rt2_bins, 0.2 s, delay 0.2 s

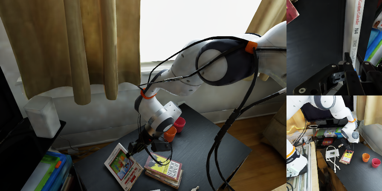R 518 289 102, -2 64 -77, -26 74 62, 12. Camera 22 456 872, 73 -32 -60, -36 -93 6

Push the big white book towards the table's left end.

0 128 128 128 128 128 128 255
